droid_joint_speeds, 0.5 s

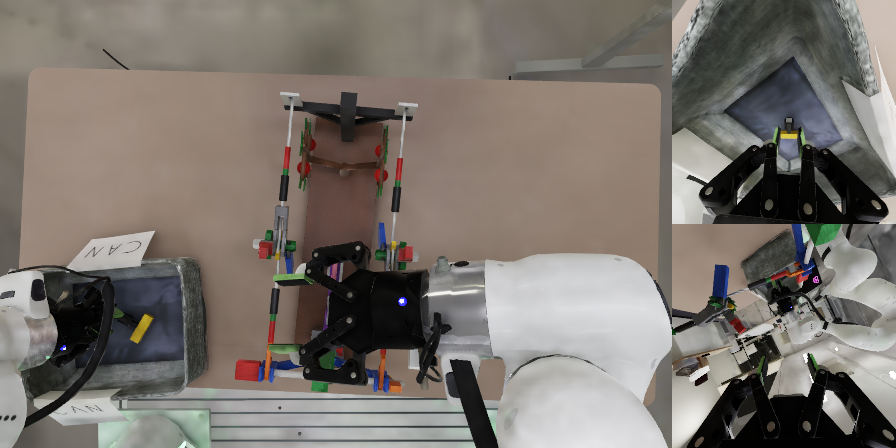R joints 16 -18 18 -128 83 120 103, 370 65 361, -8 93 -36, -93 6 36, 70. L joints 3 -33 2 -164 -7 125 -45, 307 408 59, -7 -13 -99, 84 -55 2, 32. Camera 455 -8 852, 2 2 -100, -1 -100 -2

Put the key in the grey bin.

[0.00, 0.00, 0.00, 0.00, 0.00, 0.00, 0.00, 0.20, 0.00, -0.01, 0.00, 0.01, 0.00, -0.02, 0.00, 0.64]
